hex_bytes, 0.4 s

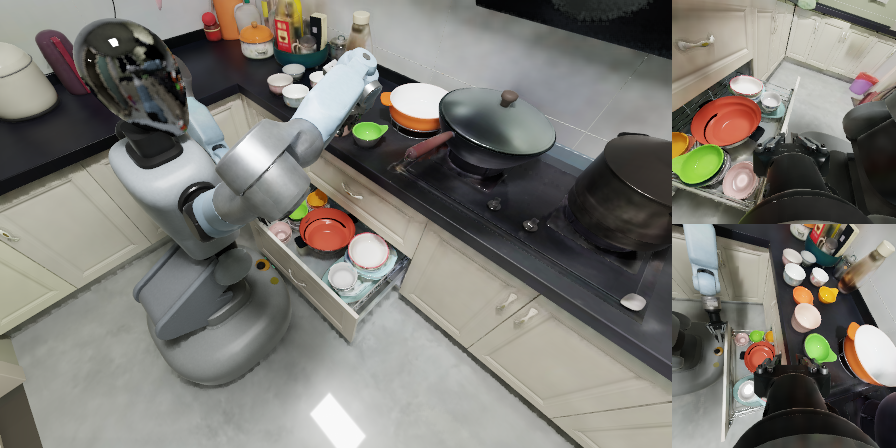R 32 556 790, -4 85 52, 78 -30 55, 34. L -268 958 738, 53 69 -49, -51 -20 -84, 15. Camera 1334, 1 79 61, 100 -1 0

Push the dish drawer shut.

800800800800800800AC66C99559A581E76D8E3D91
